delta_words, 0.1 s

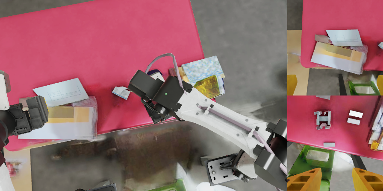R 59 855 128, 1 100 3, 89 -2 45, 37. L -290 648 95, -11 89 43, 97 0 24, 94. Camera 959, 0 98 19, 100 0 0

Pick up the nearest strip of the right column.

R left 10 down 49 near 13 tipnear 2 cw 2 close 1
